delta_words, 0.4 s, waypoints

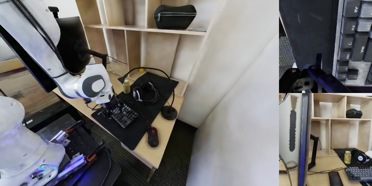R -150 503 352, 19 97 -16, 66 0 75, 73. Camera 554, 0 65 76, 100 0 0

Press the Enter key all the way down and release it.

R left 3 down 11 away 2 cw 1 tipleft 1 close 1
